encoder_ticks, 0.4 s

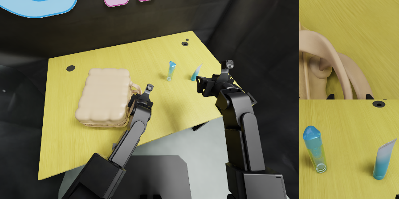R joints 2 10 -2 -112 -13 6 43, 549 -222 241, 91 13 -40, 14 -99 -1, 71. L joints 1 1 -29 88 -24 13 -47, 533 62 97, 79 6 -61, -23 -90 -38, 23. Torso joints 25. Base. Camera 218 26 638, 49 -2 -87, 0 -100 2
2076,2157,2026,776,1903,2115,2540,71,2055,2062,1723,3053,1778,2201,1516,23,25,0,0,2048

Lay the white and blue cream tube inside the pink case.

2076,2157,2026,776,1903,2115,2540,72,2059,2061,1723,3054,1781,2202,1518,7,25,0,0,2048
